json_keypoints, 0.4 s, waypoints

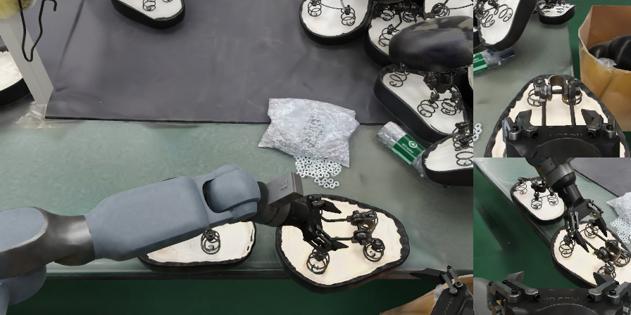R 364 -268 219, 35 56 -75, 85 -53 0, 103. L 535 -208 104, 13 -78 -62, -99 -16 0, 78. Camera 137 -25 944, 55 6 -83, 11 -99 0
{"right": {"points": [321.3, -335.4, 308.3, 311.4, -235.2, 218.6, 416.1, -300.1, 219.1]}, "left": {"points": [519.7, -115.0, 178.1, 486.7, -216.2, 104.0, 583.8, -200.4, 104.4]}}

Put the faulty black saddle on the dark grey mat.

{"right": {"points": [321.4, -335.4, 308.4, 311.5, -235.1, 218.7, 416.2, -300.1, 219.1]}, "left": {"points": [520.0, -122.3, 170.8, 489.0, -223.2, 97.0, 581.7, -208.1, 97.1]}}
